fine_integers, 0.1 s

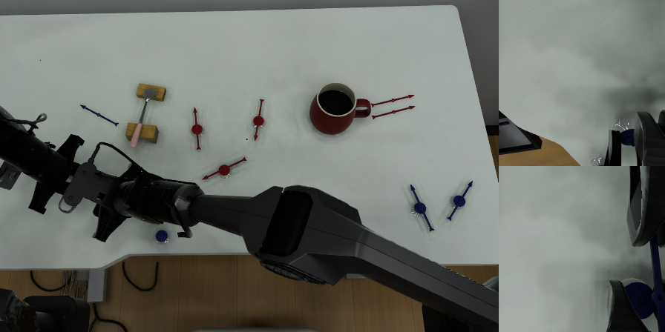R 237 274 39, 22 54 -82, 93 -38 0, 23. L 258 315 58, -12 -30 -95, 93 -38 0, 8. Camera -1 5 855, 35 0 -94, -2 -100 -1
23730,27383,3867,-22455,-15112,-7154,2273,25766,31474,5757,24314,16312,-4057,795

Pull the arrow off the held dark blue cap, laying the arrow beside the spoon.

23818,27420,4080,-22446,-15099,-7128,1168,25498,31394,5852,24328,16341,-4163,0
